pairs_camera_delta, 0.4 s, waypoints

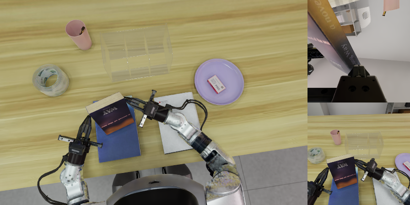R -84 -10 617, -91 -39 -11, -39 92 -3, 0. L -196 49 598, 28 -96 3, -95 -28 -14, 0. Camera 764, 1 -25 -97

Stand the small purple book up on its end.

R: position x=-2 y=+30 z=-4 rotation rx=+6.0 ry=-2.8 rz=-4.5 | L: position x=+24 y=+18 z=-2 rotation rx=+4.7 ry=-2.5 rz=+5.8
